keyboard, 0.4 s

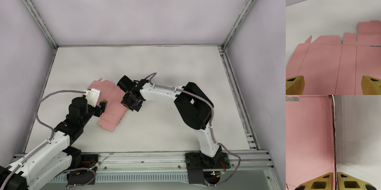R -78 824 387, -30 95 10, 84 31 -44, 1. L -224 735 392, 20 47 86, 94 14 -30, 58. Camera 852, 0 87 49, 100 0 0

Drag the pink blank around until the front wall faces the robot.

R> d33 r3 s7 k4 e15 l5 x1 L> d33 s22 k6 e15 j2 x9
